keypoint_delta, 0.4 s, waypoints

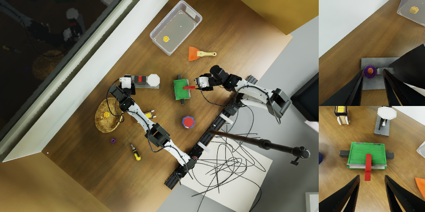R 230 1320 210, -73 68 -5, -13 -7 99, 49. L -189 1365 233, 6 67 74, 100 -4 -5, 38. Camera 1424, 0 100 6, 100 0 0

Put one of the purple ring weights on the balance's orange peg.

R500500500500500495499500504 L501455496495499503494496502
